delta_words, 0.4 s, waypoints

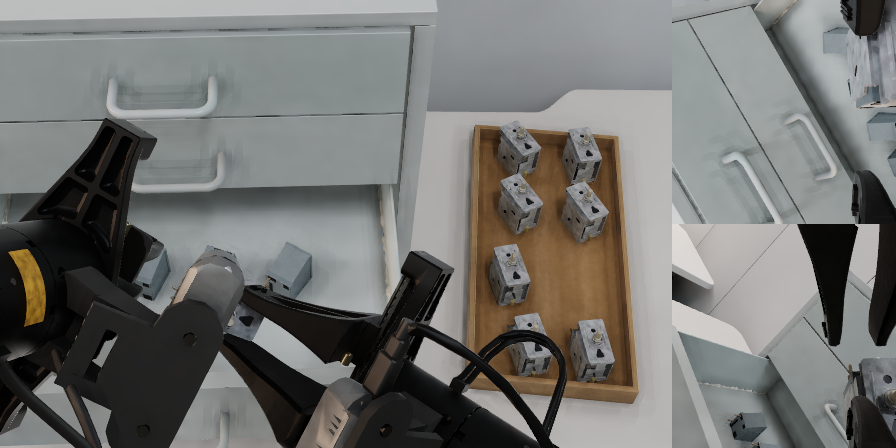R -39 476 288, -80 2 60, 43 -67 60, 22. L -106 461 317, 26 73 63, -45 67 -59, 20. Camera 765, 1 80 60, 100 -1 0

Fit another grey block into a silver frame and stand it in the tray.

R tipaway 0 close 22 L right 6 up 2 away 1 tipright 1 close 19
